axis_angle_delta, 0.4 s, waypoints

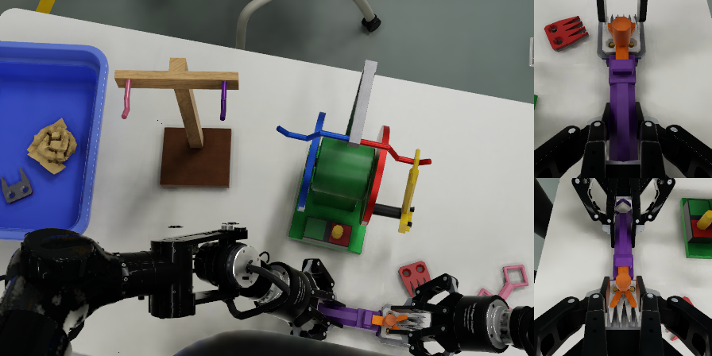R 261 -127 69, -4 67 -74, 100 7 0, 33. L 255 -36 17, 3 -65 -76, -100 -5 0, 29. Camera 78 32 1034, 35 9 -93, 25 -97 0

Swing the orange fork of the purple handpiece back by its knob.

right position: -0.1 0.8 -1.3; rotation: 0.63 0.54 -0.55 0.7; gripper: 3.2
left position: 0.1 0.1 0.0; rotation: 0.41 -0.55 0.73 0.8; gripper: 0.0
